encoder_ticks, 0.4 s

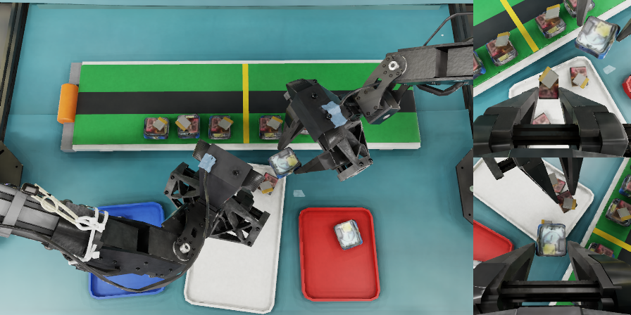R joints -22 2 41 -120 -36 82, 42 -84 92, -33 56 -76, 87 49 -1, 37. L joints -17 25 16 -123 -54 67, 12 7 57, 60 -36 -71, -52 -86 -1, 25. Camera -133 0 685, 28 0 -96, 0 -100 0
1797,2067,2515,688,1633,2975,37,1855,2329,2231,653,1439,2809,25

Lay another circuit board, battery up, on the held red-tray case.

1797,2067,2515,688,1633,2975,0,1878,2201,2262,637,1554,3041,0
